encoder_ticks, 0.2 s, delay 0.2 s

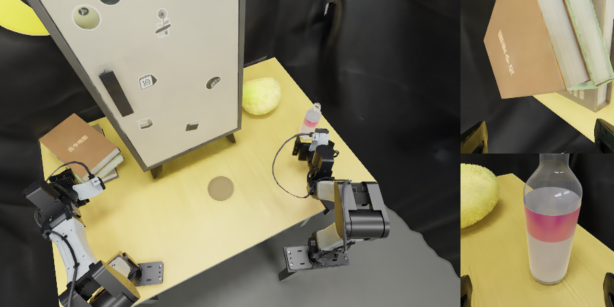R joints -6 87 23 49 2 1, 398 -359 120, 95 -14 -27, -15 -99 -1, 92. L joints 39 58 38 -15 20 103, 285 469 178, 81 23 -54, -52 -14 -84, 75. Camera -122 -19 971, 50 -3 -87, -10 -100 -2
1976,3043,2308,2606,2075,2063,92,2494,2711,2476,1882,2272,3225,75

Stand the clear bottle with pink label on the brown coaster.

1942,3046,2279,2639,2044,2049,94,2494,2711,2476,1882,2272,3225,74
